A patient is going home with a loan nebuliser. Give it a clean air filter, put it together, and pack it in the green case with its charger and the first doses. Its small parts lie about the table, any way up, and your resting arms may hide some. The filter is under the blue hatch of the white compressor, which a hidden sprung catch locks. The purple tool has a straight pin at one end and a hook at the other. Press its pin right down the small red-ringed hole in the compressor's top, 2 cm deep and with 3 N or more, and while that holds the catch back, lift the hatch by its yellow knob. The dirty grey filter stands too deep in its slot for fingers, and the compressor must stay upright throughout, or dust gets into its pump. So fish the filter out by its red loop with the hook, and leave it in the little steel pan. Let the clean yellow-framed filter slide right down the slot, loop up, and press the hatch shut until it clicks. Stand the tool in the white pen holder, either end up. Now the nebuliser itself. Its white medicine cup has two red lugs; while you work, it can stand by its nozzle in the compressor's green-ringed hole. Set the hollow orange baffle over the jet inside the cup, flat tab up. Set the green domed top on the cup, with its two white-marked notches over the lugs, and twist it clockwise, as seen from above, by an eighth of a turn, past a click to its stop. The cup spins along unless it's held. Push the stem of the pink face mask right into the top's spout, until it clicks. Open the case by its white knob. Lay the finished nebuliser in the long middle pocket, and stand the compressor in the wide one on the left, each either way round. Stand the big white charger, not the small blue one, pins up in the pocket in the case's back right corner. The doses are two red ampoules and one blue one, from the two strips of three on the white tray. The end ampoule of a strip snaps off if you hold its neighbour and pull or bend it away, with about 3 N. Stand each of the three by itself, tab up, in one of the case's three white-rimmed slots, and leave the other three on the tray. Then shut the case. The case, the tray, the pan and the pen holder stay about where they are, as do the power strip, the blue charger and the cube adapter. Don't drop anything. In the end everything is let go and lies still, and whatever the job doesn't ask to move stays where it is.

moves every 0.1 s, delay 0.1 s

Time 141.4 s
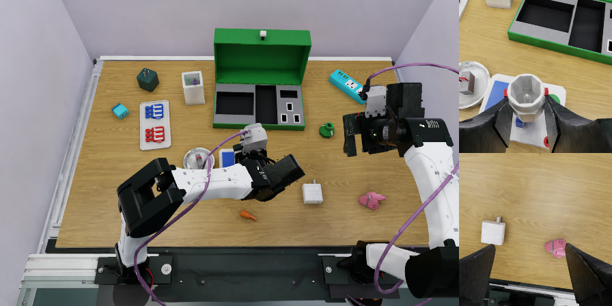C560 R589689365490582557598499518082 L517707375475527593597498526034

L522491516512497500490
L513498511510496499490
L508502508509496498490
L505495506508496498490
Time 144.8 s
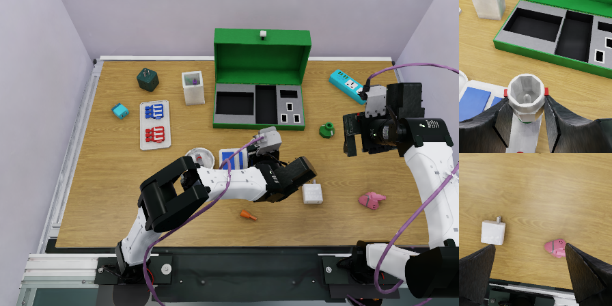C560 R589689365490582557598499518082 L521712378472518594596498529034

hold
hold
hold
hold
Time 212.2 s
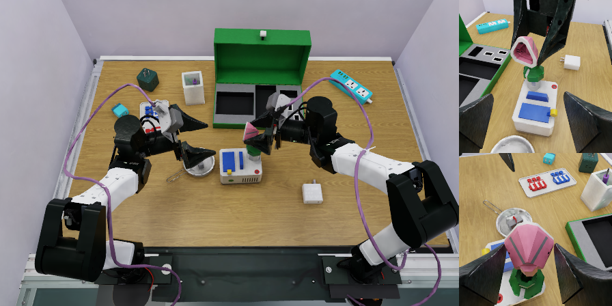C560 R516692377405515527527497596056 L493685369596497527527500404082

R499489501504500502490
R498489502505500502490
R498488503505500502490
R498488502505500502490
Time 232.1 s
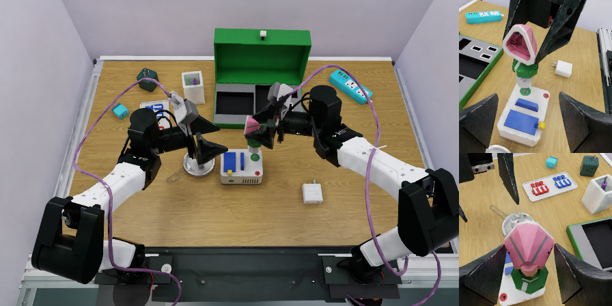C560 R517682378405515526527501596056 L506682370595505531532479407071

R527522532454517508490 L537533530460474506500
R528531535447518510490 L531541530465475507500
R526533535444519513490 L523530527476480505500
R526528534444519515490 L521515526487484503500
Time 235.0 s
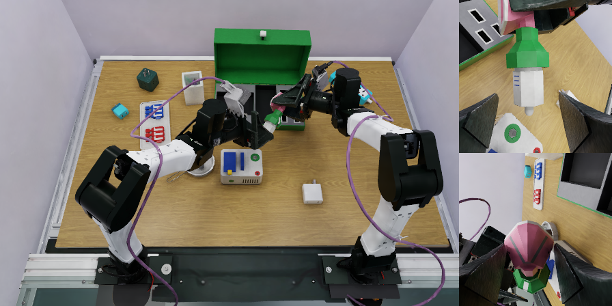C560 R538696404416526548535593510056 L531703385582527551557449435071

L514493512503498497500
L512491510503499497500
L507494506502499498500
L504497503
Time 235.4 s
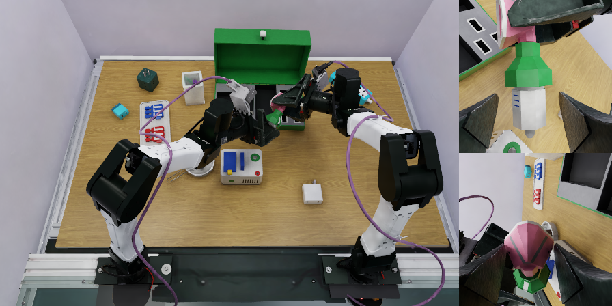C560 R538696404416526548535593510056 L535702388582524553557449435071

L502498501501499500472
L502497500501500500472
L502497500501500499480
L501497500
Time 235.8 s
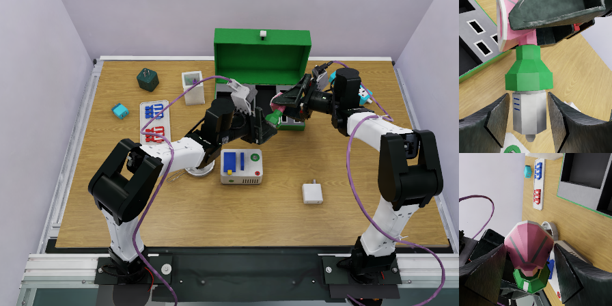C560 R538696404416526548535593510056 L535702389582523553557449435043

L501498500
hold
hold
L500500499500500500460
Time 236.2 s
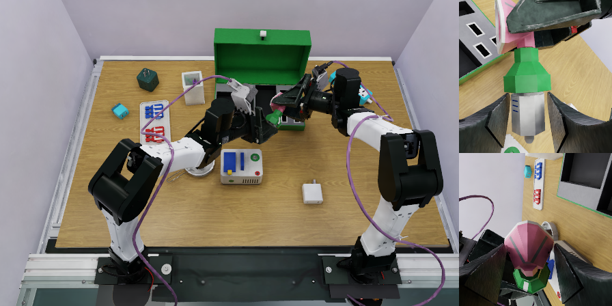C560 R538696404416526548535593510056 L535702389582522553556450435043

L500501500500500500460
L499501500500500501467
L500501500500500501467
L499501500500500501467
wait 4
R500500500500500500524
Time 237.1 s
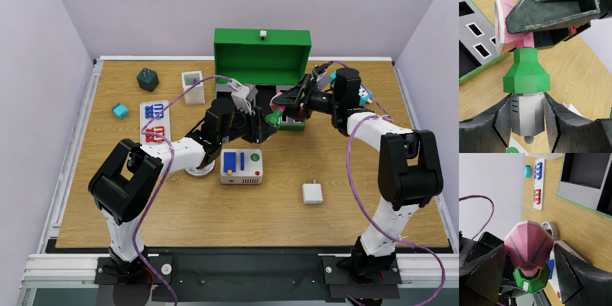C560 R538696404416526548535593510056 L535702389582522553556450435034

R500500500500500500524
R500500500500500500523
hold
L501497500
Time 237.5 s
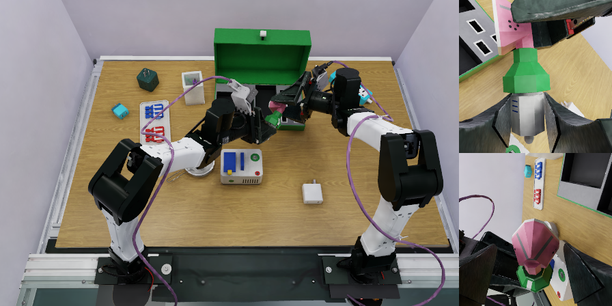C560 R538696404416526548535593510078 L535703388581524553557449435034

L501496500
L501496501
R510497495 L501496500
R519495490 L501496500
R531491483 L501496500
R538490475 L501497500
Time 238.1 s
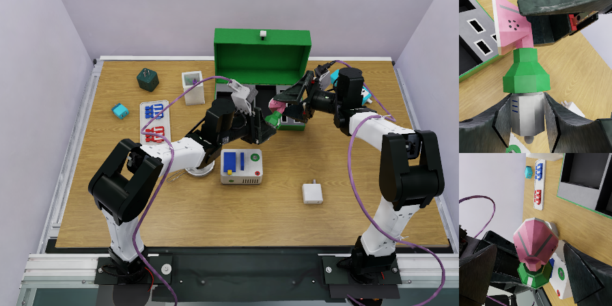C560 R543694404417525549534593510078 L535703388581524553557450435034

R537482468501501493500 L502500511498495501490
R535476464502503487500 L502503521495490504490
R535475459504506476500 L503511543490479510490
R538478456505509469500 L502523558484470515490
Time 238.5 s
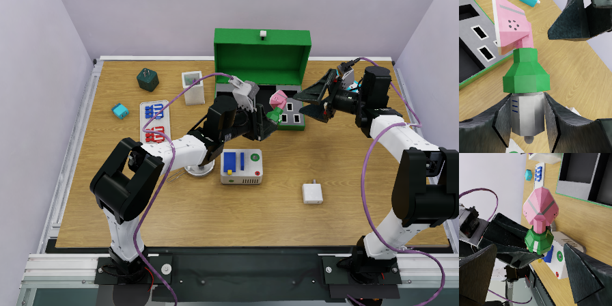C560 R555682395422529555544588516078 L538700397575526560564451441034

R549492454505511456500 L498536569480462521490
R559506450504512447500 L493546572478457525490
R566523446499508438500 L486552561479459526490
R570535442494504434500 L480554549482462526490
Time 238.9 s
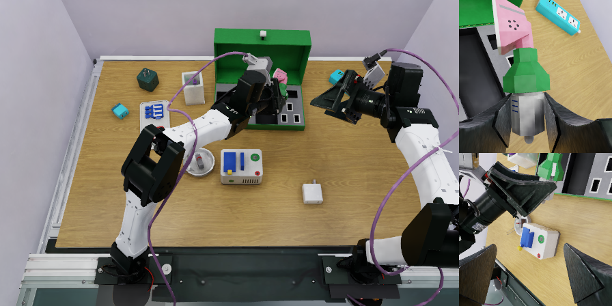C560 R567675384443547567575564519078 L544703419550541576585457468034

R567544446489500437500 L475556526484472522490
R562548449487497441500 L475553512487480517490
R549543458487496453500 L477548500490487512490
R538536466489496463500 L483539497494491507490
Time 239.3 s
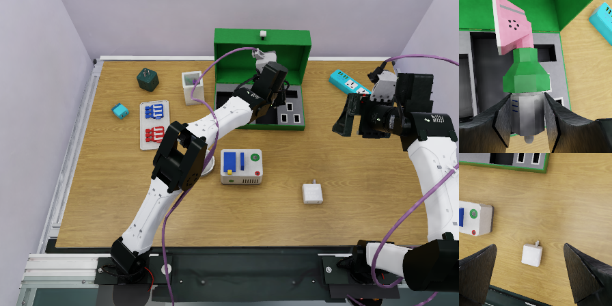C560 R583682372475572565597519516078 L540716426526556579595471490034

R527529475490498476500 L489525498497494504490
R518524482491499484500 L491518498497495502490
R512517487493499490500 L492516498498496502490
R507515489494499493500 L493516498497496502490
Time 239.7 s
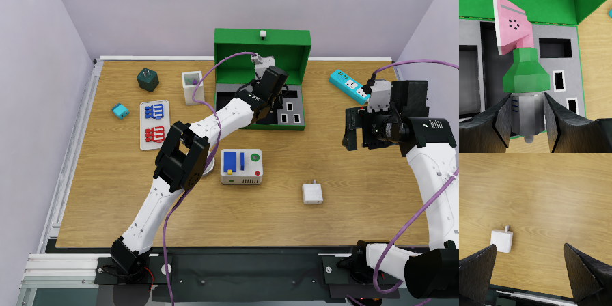C560 R588686368486577562598504517078 L539718426523557579596472492034

R505514489494499494500 L493516498497496502490
R505514489494500495500 L493516498497496502490
R504512490494500496500 L493515497497497502490
R502507493496500498500 L494514497498497502490
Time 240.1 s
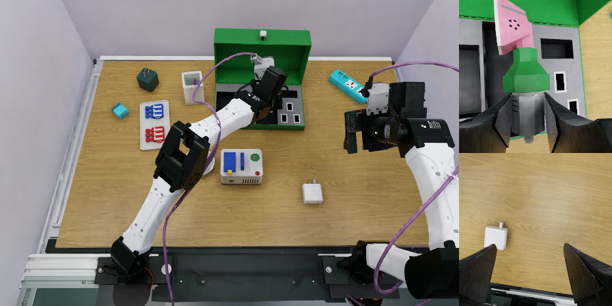C560 R589688366489580559598500518078 L539719426521557579596472494034

R501503497 L496511497
L498504499
hold
L501497500
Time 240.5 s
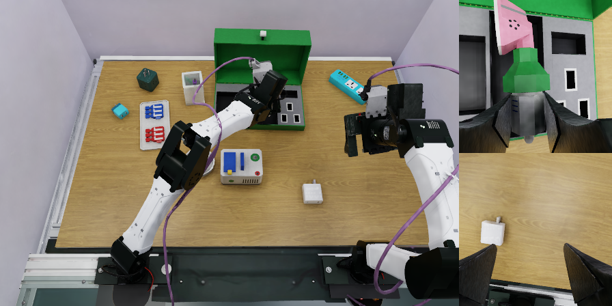C560 R589689365490581557598500518078 L537723425519559578597474497034

L501497500
L501497500
L501497501
L501496501
L501496501
L501496501
L501497501
L501501501500501500490
L500506500499501501490
L500511500
L500516499497501502490
L499521499497501502490
L499525498496501503490
L498524500497501502490
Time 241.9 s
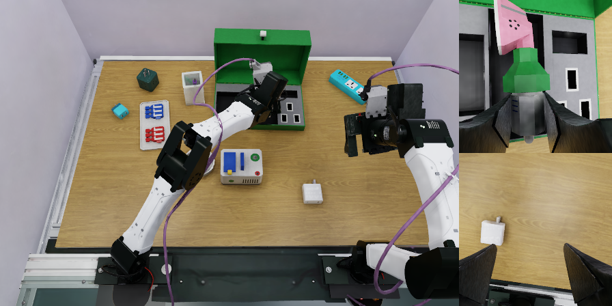C560 R589689365490581557598500518078 L537725425518560578597475497034

L497522501498502500490
L498517501
L498512501
L499506502
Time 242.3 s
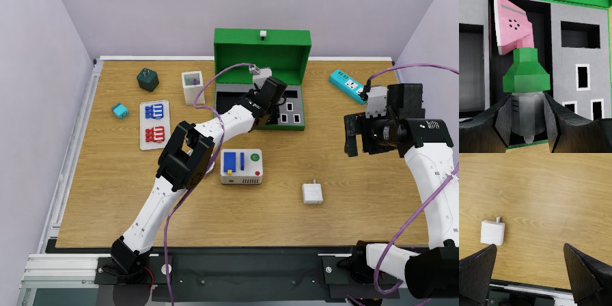C560 R589689365490582557598500518078 L537730425518561577597476497034

L499505503
L499506502
L498506501498502500490
L499507500498502500490
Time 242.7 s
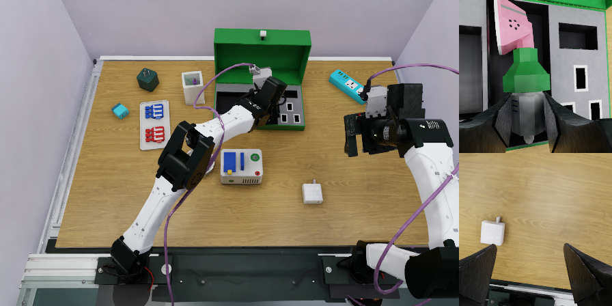C560 R589689365490582557598500518078 L538729425519560578597474496034

L499506500
L498506500
L497504501
L498502501
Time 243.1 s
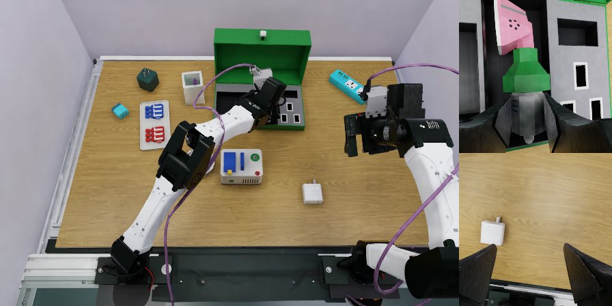C560 R589689365490582557598500518078 L538731425520561576597474495034

hold
hold
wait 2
L500500500500500500514
L500499500500500500510
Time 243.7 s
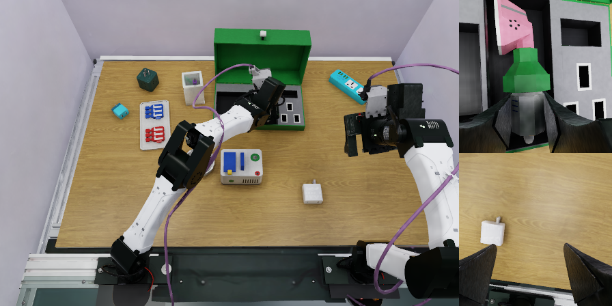C560 R589689365490581557598500518078 L537731425520561576597475495034

L500499500500500500510
hold
hold
hold
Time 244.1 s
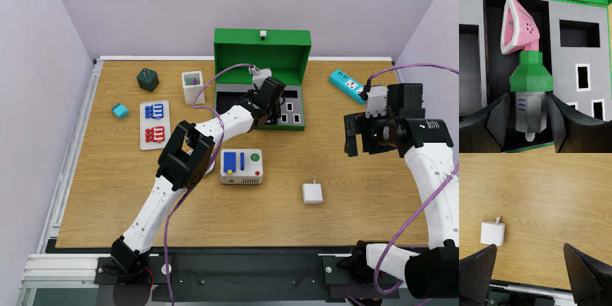C560 R589689365490581557598500518078 L537731425520561577596474495044

L497490498
L494480497
L490466495
L487453494
L485442485500500501500
L485434478
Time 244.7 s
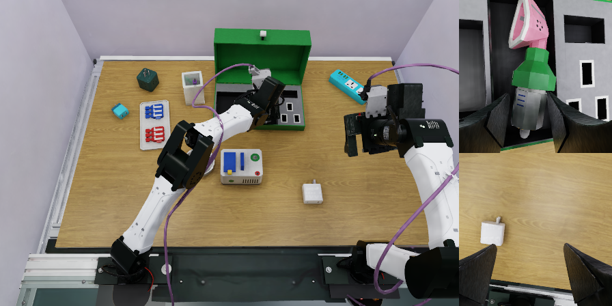C560 R589689365490581557598500518078 L535729424519564575597477496044

L483433457502499502500
L479443437501498505500
L476457423500497509525
L479464418500497509525
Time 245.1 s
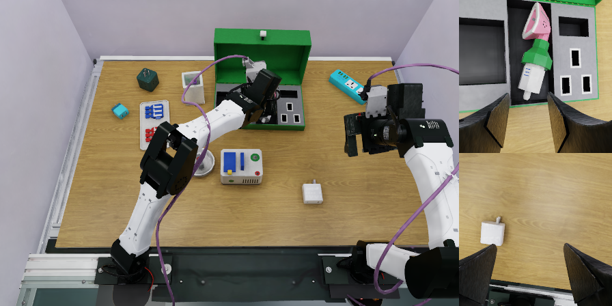C560 R589689365490581557598500518078 L529711408517563576598480494059

L476473418501496509532
L470479420501494510515
L465487419501492510510
L465490418501492510500
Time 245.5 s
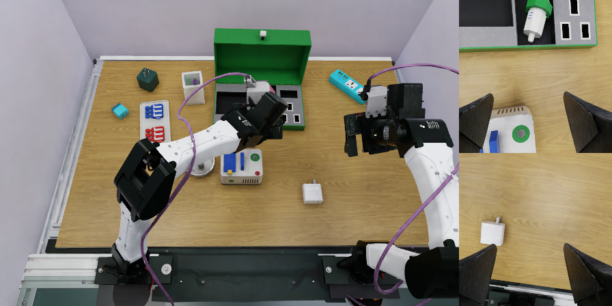C560 R589689365490581557598500518078 L525706386513564576599488493082

L466496424501492510500
L466499432501491510500
L469500450501491508500
L470501463501491508500
